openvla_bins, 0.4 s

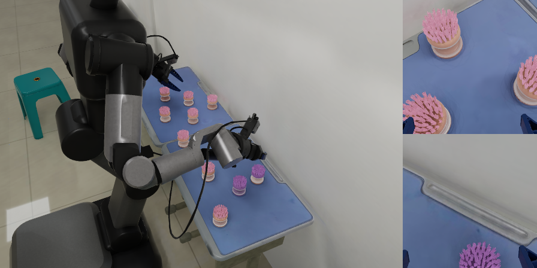R 191 58 1174, 47 7 88, 81 36 -46, 76. L -108 -237 1555, 74 55 39, -12 68 -73, 75. Camera 997, 0 -75 -66

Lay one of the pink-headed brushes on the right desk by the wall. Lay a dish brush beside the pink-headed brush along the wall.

57 158 149 94 51 79 187 147 175 121 139 178 216 188
